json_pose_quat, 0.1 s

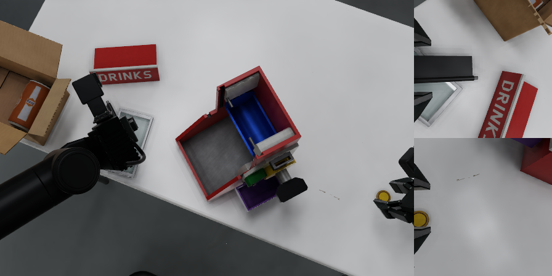R 502 -211 66, 7 43 -90, 93 -35 -9, 48. L 385 365 60, 24 32 -91, 80 -60 0, 60. Camera 217 66 1075, 23 11 -97, 42 -91 0
{"right": {"position": [0.502, -0.211, 0.066], "rotation": [0.161, -0.805, -0.549, -0.156], "gripper": 0.048}, "left": {"position": [0.385, 0.365, 0.060], "rotation": [0.092, -0.875, -0.438, -0.185], "gripper": 0.060}}

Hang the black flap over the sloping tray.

{"right": {"position": [0.507, -0.216, 0.064], "rotation": [0.127, -0.800, -0.570, -0.135], "gripper": 0.047}, "left": {"position": [0.385, 0.365, 0.059], "rotation": [0.091, -0.875, -0.437, -0.185], "gripper": 0.061}}
